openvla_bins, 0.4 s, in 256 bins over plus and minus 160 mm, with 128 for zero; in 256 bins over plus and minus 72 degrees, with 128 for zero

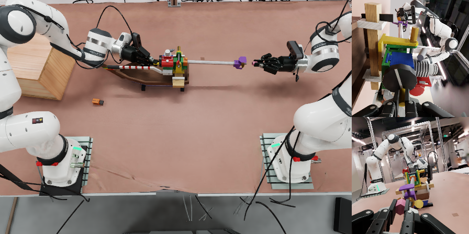R 388 -260 1026, -100 -1 -5, -2 -79 61, 17. L -100 -262 1027, 89 38 -25, -2 -52 -85, 13. Camera 1027, 0 -37 -93

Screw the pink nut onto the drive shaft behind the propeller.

125 128 128 128 128 128 0 128 128 128 128 128 128 0
